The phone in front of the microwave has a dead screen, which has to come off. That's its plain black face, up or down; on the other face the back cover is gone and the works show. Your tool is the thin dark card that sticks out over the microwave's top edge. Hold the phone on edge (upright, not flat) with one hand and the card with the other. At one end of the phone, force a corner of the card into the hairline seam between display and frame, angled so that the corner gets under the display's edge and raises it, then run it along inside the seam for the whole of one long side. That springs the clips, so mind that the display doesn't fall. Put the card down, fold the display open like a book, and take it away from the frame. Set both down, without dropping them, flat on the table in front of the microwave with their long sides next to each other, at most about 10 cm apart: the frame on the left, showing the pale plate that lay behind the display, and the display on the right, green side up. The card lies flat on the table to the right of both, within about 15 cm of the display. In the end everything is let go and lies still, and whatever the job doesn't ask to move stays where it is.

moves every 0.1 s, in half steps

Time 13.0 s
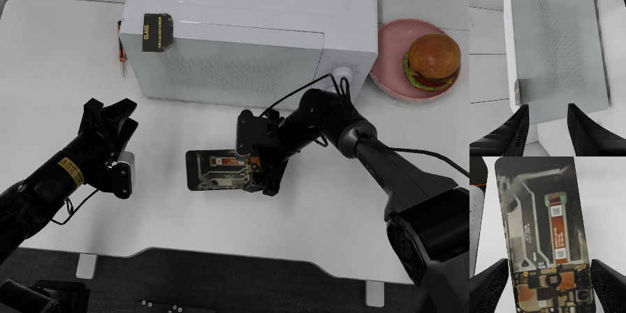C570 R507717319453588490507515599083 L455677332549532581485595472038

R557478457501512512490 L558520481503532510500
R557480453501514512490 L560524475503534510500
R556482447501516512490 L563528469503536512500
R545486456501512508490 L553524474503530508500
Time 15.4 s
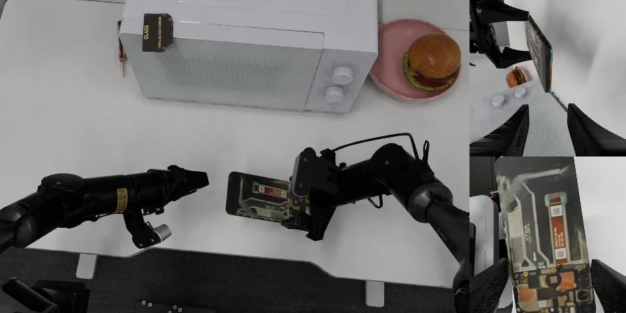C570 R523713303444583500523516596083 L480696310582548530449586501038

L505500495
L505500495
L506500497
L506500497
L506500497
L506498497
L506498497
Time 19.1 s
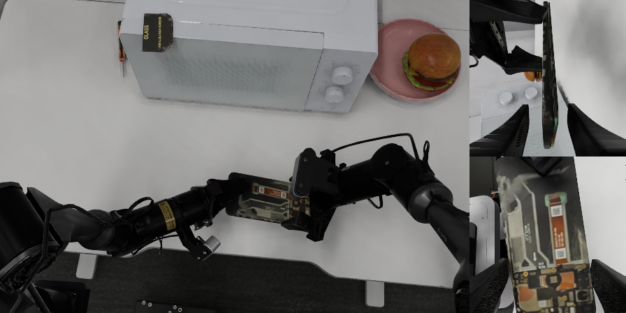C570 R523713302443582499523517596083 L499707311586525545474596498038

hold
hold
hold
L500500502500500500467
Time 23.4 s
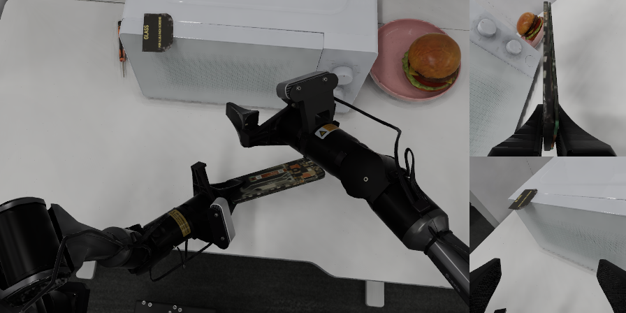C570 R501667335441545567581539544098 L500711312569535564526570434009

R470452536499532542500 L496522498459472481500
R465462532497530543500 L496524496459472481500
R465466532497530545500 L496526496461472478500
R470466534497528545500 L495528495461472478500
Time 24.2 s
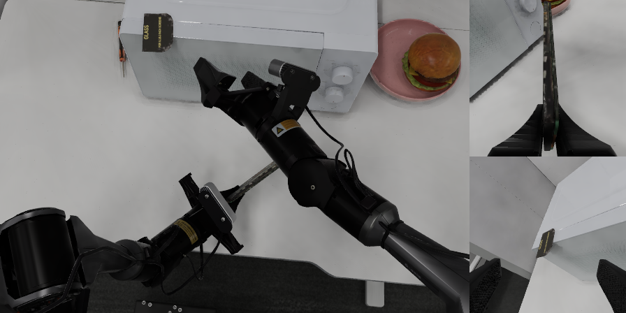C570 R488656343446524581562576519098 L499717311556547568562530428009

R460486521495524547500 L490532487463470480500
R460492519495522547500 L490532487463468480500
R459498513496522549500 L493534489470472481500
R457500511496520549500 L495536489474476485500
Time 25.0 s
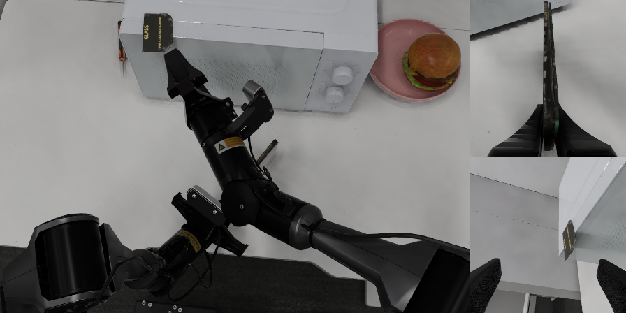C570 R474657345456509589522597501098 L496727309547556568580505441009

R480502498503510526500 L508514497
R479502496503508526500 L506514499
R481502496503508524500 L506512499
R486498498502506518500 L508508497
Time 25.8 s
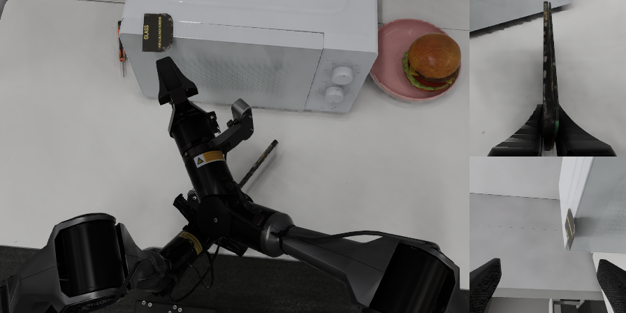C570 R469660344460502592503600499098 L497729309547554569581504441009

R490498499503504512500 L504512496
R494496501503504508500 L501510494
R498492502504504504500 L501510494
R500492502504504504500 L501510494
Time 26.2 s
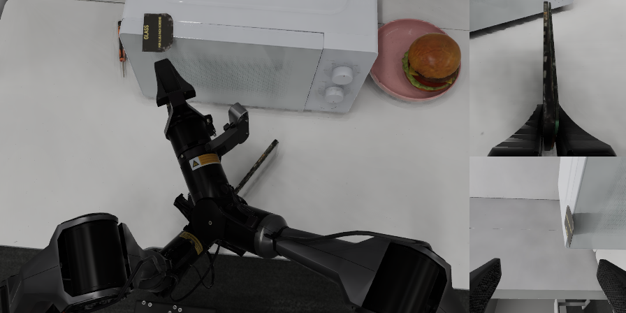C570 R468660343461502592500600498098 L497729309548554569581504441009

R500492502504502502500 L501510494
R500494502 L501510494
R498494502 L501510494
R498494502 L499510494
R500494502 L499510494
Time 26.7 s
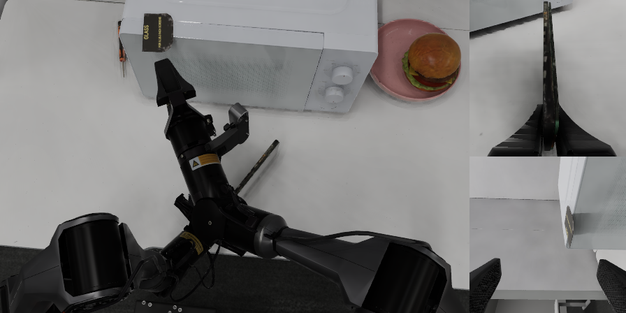C570 R468660343461502592500600498098 L497729309548554569581504441009

R500494502 L499508494
R498494502 L497508494
R498494502 L497508494
R498494502 L497508494
R500494502 L497508494
R498494502 L498508496
R500494502 L498508496
R500494502 L498508496
R500494502 L498508496
R500494502 L498508496
R496502515504502502495 L498508496496502502495
R493512527504502502495 L498508496496502502509
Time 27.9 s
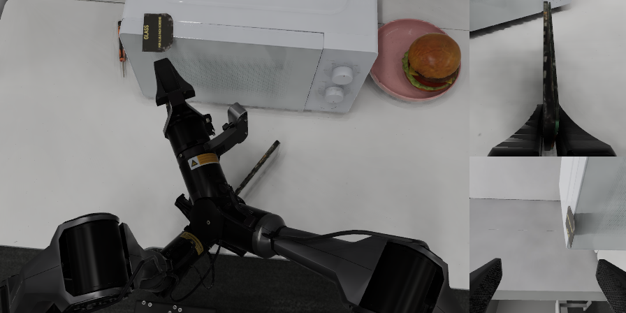C570 R468660344461501592499600499095 L497729309549554569580504440009

R489528542502500502495 L498506496
R488538556502500500495 L496506498
R489542564502500500495 L494504501
R487542560500500500495 L494504501
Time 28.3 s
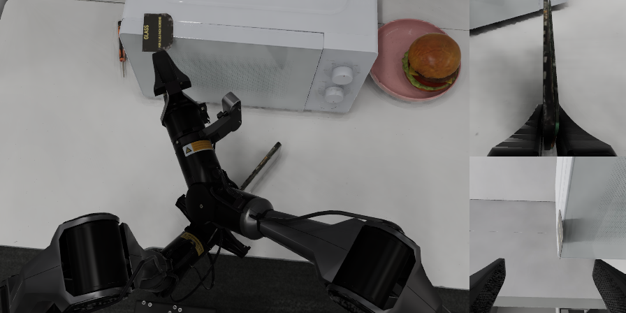C570 R466666352462499593499600500088 L498730309549555568580504440009

R489530542500500500495 L494504501
R486516538500498500495 L494504501
R486506536500498500495 L494504501
R490502531500498500495 L494504501
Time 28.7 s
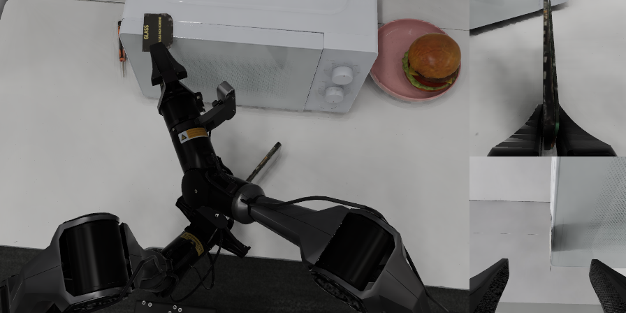C570 R463669359462499593498600500081 L498730309549555568580504440009

R491504527500500498495 L494504501
R493504525500500498495 L496504500
R493502525500498496495 L496504500
R495504523500500496495 L496504498
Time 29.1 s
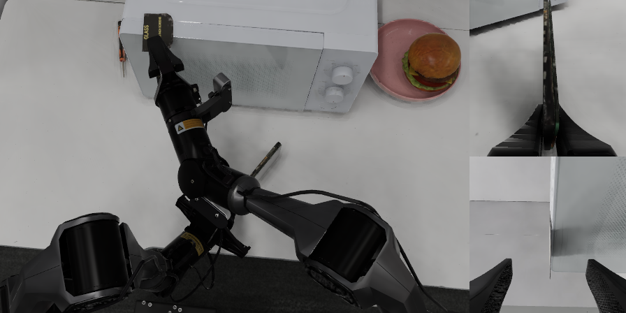C570 R462669362462499592498600500074 L498730309549555568580504440009

R498502516500500496495 L498504498
R496502517500500496495 L498504498
R496504519500500498495 L496504498
R496504521500500498495 L496504498
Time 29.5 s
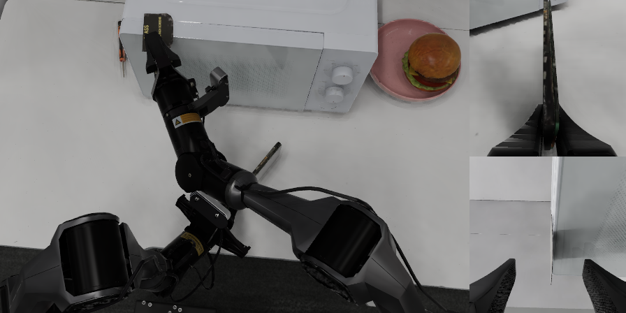C570 R461669364462499592498600501067 L498730309549555568580504440009

R500504516498500498495 L496504500
R501504510498500496495 L496504500
R501502508500500496495 L496504498
R503504506500500498495 L498504498
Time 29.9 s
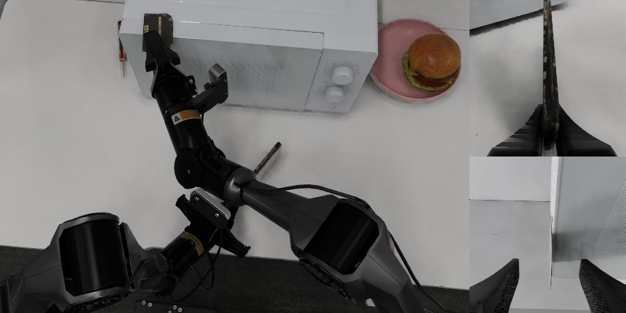C570 R460669365461499592498600500060 L498730309549555568580504440009

R505504505 L496504498
R505504505 L496504498
R503504506 L496504498
R502502504 L496504500
R502502504 L496504500
R502502504 L496504498
R502502504 L498504498
R502502504 L496504498
R502502504 L496504498
L496504500
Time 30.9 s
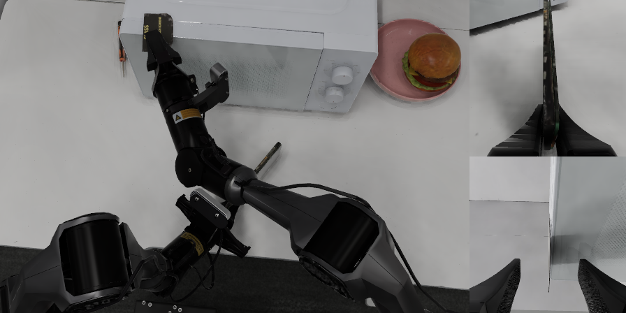C570 R461670366462499592498600500058 L498730309549555568580504440009

L496504500
L496504498
L496504498
R500500500500500498460 L496504498
R500500500500500498460 L496504500
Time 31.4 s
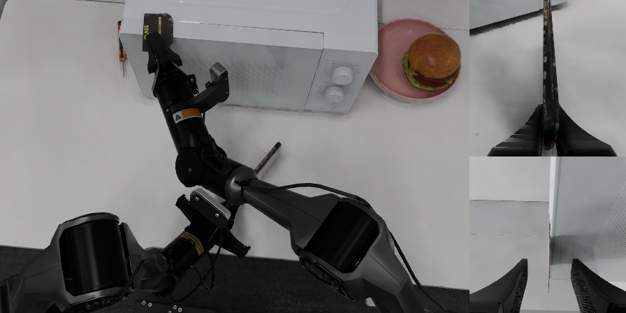C570 R461670366462500592499600500034 L498730309549555568580504439009

R500500500500500500460 L496504498
R500500500500500500475 L496504498
R502500500500500500492 L498504498
L496504498
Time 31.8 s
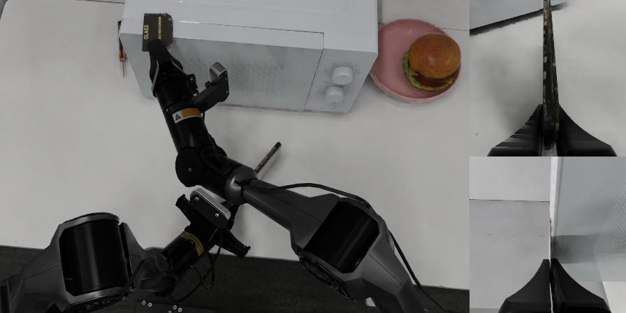C570 R460670366461499592499600500001 L498730309549555568580504440009

L496504500
L496504500
R502500496 L496504500
R501496494 L496504498
R507486475 L496504498
R511476456 L498504498
R521472437 L498502498
R521468421 L496502498
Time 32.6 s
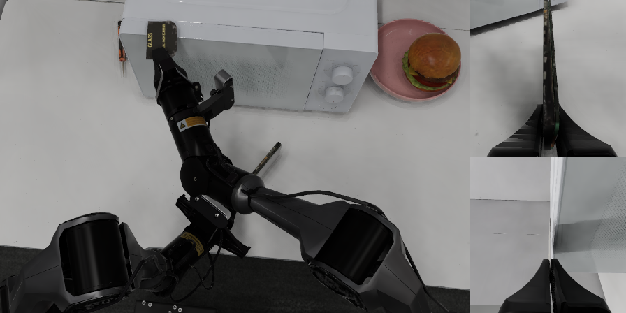C570 R463668360461501592500600498001 L498730309549555568580504440009

R522468429 L496504500
R523464441500494498499 L496504500
R524460449496488496499 L496504498
R524460465489476491499 L498502498
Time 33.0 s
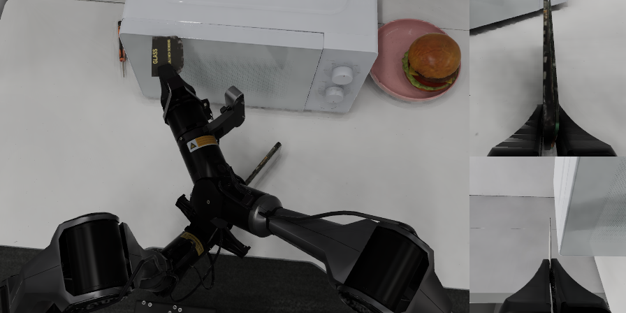C570 R467663350457504590500600496001 L498730309549555568580504440009

R520462480484466486499 L496504498
R526476485480464480499 L496504500
R532486484477464476499 L496502500
R538506479477468473499 L496502498
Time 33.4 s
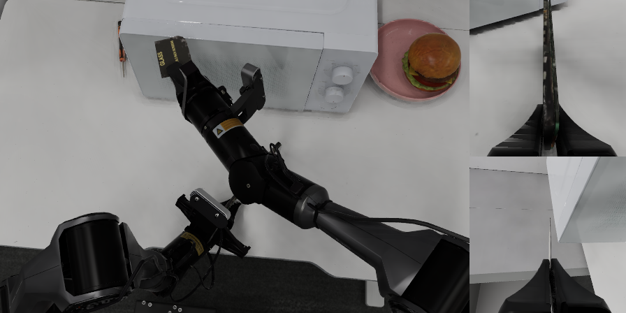C570 R471659348441519579513598486001 L498730309549555568580504439009

R542520477474470469499 L498504498
R548536476474474467499 L498504498
R552544476472476465499 L496502498
R556550475472480463499 L496502500
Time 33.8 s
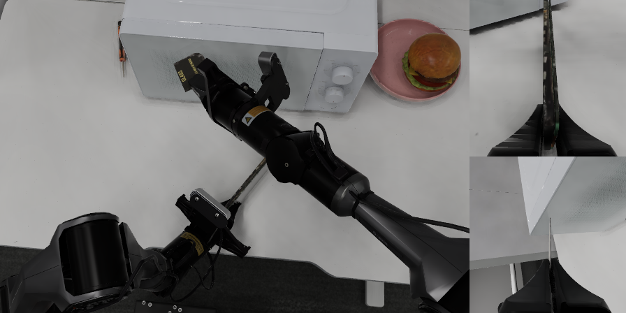C570 R479666345436542565533591473001 L498730309549555568580504439009

R560554479472484463499 L496504500
R562552483472488465499 L496504500
R565548484472490467499 L498502498
R545530489481494478499 L496502498
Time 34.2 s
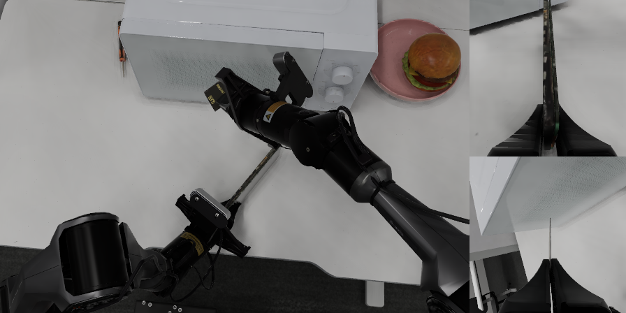C570 R489678342444565551553576462001 L498730309549555568580504439009

R547528488482494480499 L496504498
R553534488479496478499 L496504500
R545528491482496480499 L496502500
R551534488479496478499 L496502498
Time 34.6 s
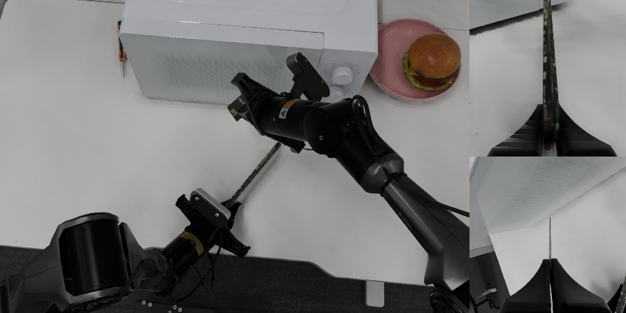C570 R497683340450576543561565455001 L498730309549555568580504439009

R557540487475498477499 L498504498
R549536490478500480499 L496504498
R551536488477500478499 L496502500
R549532488478502480499 L496502500
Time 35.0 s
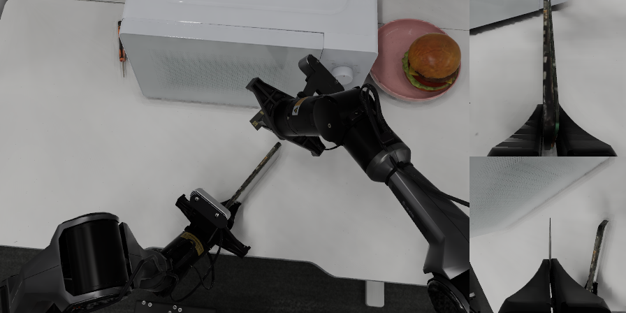C570 R507690338461587531570550448001 L498730309549555568580504439009

R549528488480502482499 L496504500
R543524489482502484499 L496504498
R533518490484502488499 L498502498
R527514491487502489499 L498502498
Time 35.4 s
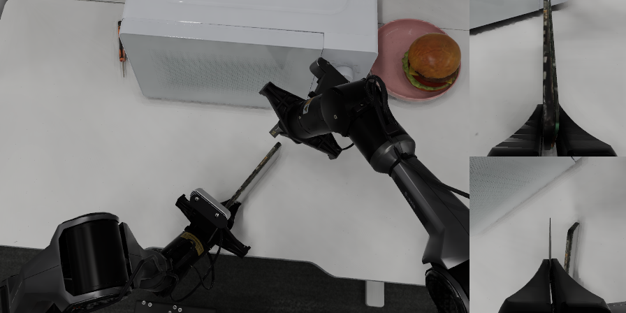C570 R514694336470593523573538443001 L498730309549555568580504439009

R521512493489502493499 L496504498
R516508496491502495499 L496502500
R512508497494500497499 L496502500
R512506497494500497499 L496504500
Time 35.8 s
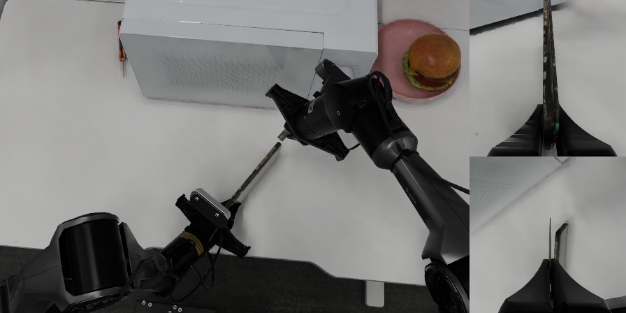C570 R517696336473595519574533441001 L498730309549555568580504439009

R512508497493502495499 L496504498
R510508497493500495499 L496502498
R508504497 L496502498
R504504500 L496504500
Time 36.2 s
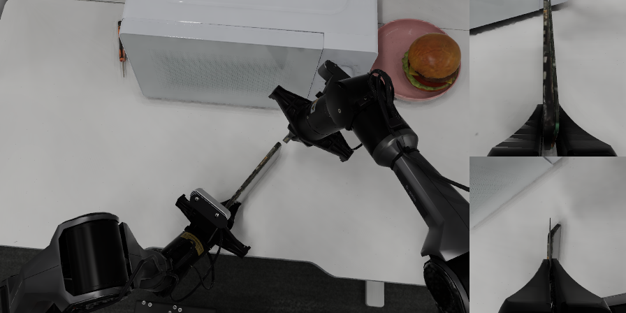C570 R519697335476596516575529440001 L498730309549555568580504439009

R502502500 L496504500
L496502500
L498502498
L498504498
L496504498
L496502500
L496502500
L496504500
L496502500
L496502498
L498504498
L498504498
L496502500
R498504498 L496502500
R497508494502502502499 L496504500
R497514492504504502499 L496504498
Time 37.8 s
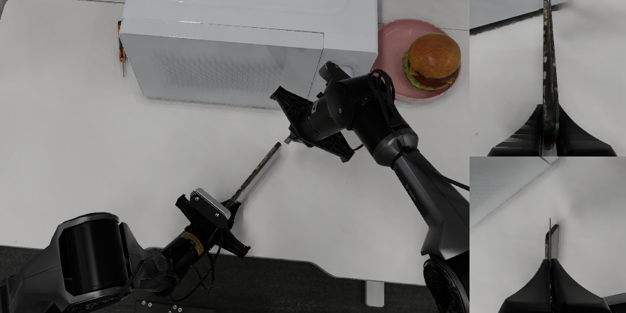C570 R520698335476596516575528440001 L498730309549555568580504439009

R495518493504504504499 L498502498
R492514497506504503499 L496502498
R490512501506504503499 L496504500
R488510501504502504499 L496504500
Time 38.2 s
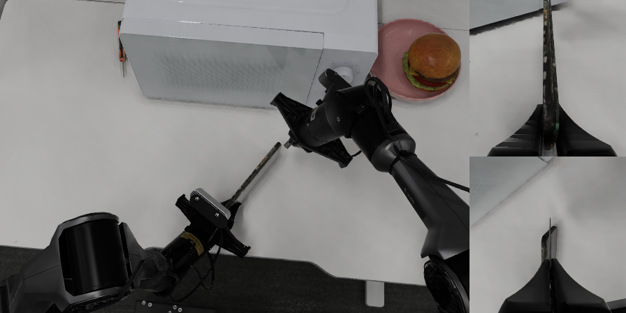C570 R520702334476596517574529439001 L498730309549555568580504439009

R488512501 L496502500
R488514499 L496502498
R486516498 L498504498
R485516492 L498502498
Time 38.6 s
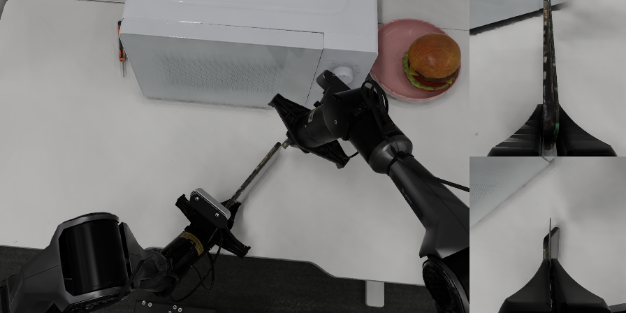C570 R519703335476595518574531440001 L498730309549555568580504440009

R482514488 L496502500
R482514486 L496504500
R482514482 L496504500
R486514480 L496502498
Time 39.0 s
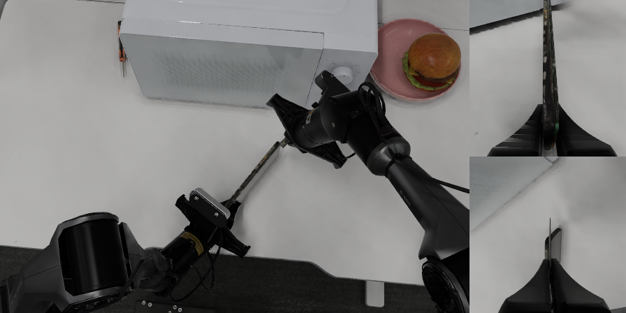C570 R518703335476595521573532440001 L498730309549555568580503440009

R486514480 L496502500
R486514480 L496504500
R488514481 L496504500
R488514481 L498502498
R488514479 L498502498
R488514479 L498504498
R488514481 L496504500
R488514481 L496502500
R488514481 L496502500
R488514481 L496504500
R488514479 L496502500
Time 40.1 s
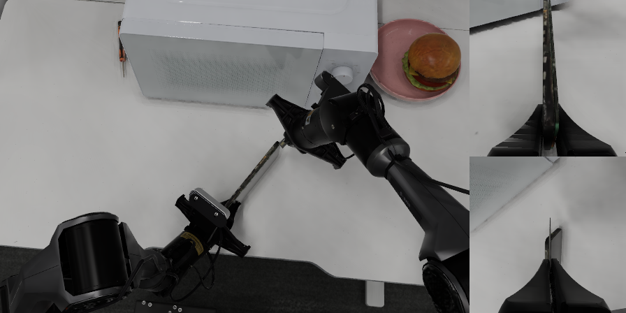C570 R518703335476595521573533440001 L498730309549555568580502440009

R488512481 L498502498
R490512481 L498504498
R490512481494498501499
R490512481494498501499 L496502500
